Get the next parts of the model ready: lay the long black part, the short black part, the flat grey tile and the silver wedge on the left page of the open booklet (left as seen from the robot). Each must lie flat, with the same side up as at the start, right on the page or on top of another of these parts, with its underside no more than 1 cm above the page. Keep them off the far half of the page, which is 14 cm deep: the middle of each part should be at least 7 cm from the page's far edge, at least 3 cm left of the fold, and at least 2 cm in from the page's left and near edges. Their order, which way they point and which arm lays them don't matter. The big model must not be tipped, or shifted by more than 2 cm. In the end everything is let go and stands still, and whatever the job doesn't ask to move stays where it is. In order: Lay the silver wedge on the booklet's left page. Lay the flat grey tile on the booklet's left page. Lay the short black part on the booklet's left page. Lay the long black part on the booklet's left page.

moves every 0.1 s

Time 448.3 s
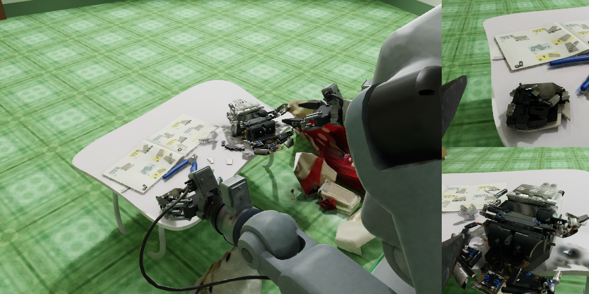C536 R550650496420528553556502583102e688624410 L479651422440528575578499563102e579626295

L504501511495502497460
L508502522490504495460
L509494533488506495460
L510495536486507493474e443528526
L506492525492504497485e443513509
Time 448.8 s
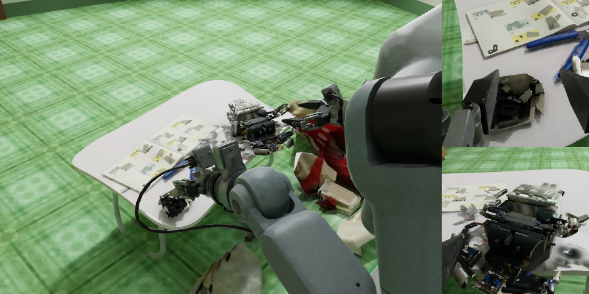C536 R550650496420528553556502583102e688624410 L483654432450549571582501557052e566634302

L506494526492505498494
L512504531486507493500
L506504523486506496500e364460513
L506509522482506496500e376454536
L506507528482507495500e394454557
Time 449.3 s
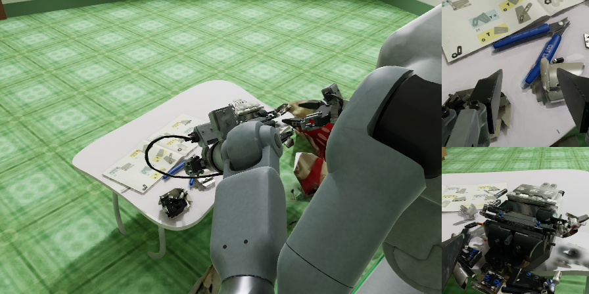C536 R550650496420528553556502583102e688624410 L490655446463568563587501549046e509621309

L501499523490505498500e436468542
L498499524491505499500
L508509527485506494500
L501500524491504498500e463468546
L497501523491503498500
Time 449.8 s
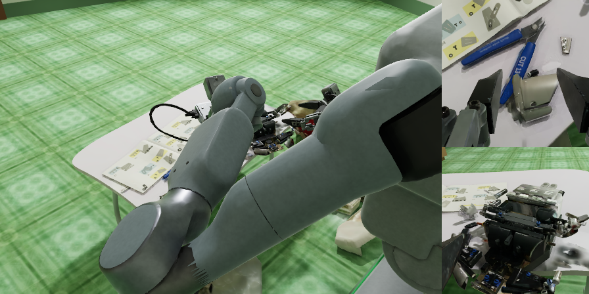C536 R550650496420528553556502583102e688624410 L492656457472580554591504541046e485606332

L507511525485505493500
L500503523491504497500e476460545
L494504520491503499500
L504512519488504495500
L501506523491504497500
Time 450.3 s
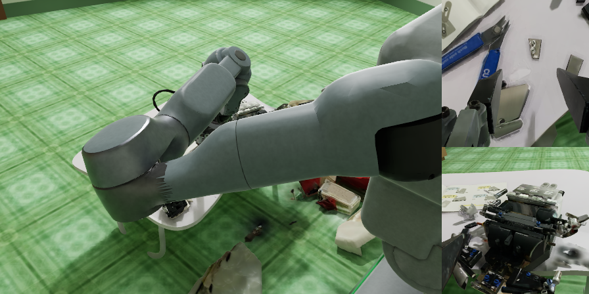C536 R550650496420528553556502583102e688624410 L498661469487592536595500532046e474587357

L495507516493502499500e494460535
L498509512494501499500e498470529
L497508510496501499500
L498506508497501499500
L499505506497500499500e501482516
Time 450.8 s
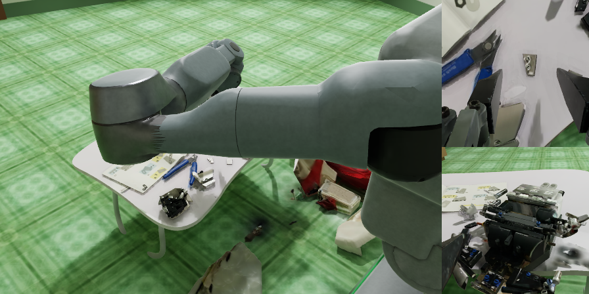C536 R550650496420528553556502583102e688624410 L498665474491595528596500529046e474575370

L500504506498501499500e502480516
L498504506498501500500
L498505505497500500500
L501504505e503483516
L499501503e502483510
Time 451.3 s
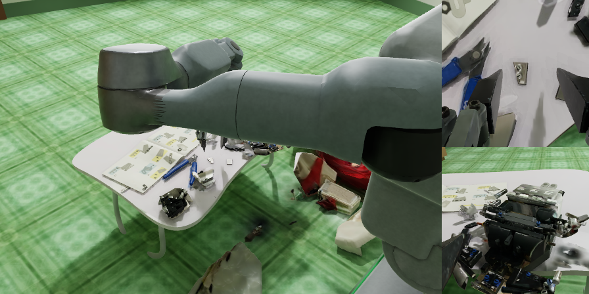C536 R550650496420528553556502583102e688624410 L499667477493596525596500528046e475568377

L496499501
hold
hold
hold
hold
L500503500500500500477
